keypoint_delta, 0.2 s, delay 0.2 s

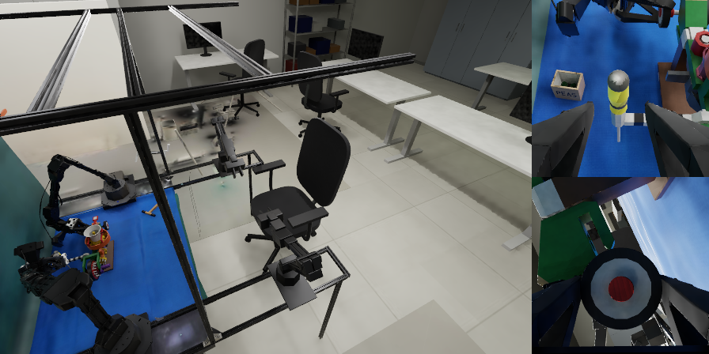R -935 1107 907, 97 22 -7, -17 91 37, 50. L -903 966 638, -33 49 80, 92 -1 39, 34. Camera 1182, 0 63 77, 100 0 0

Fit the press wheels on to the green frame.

R506500488493531515509456484 L500500500504500502496500498
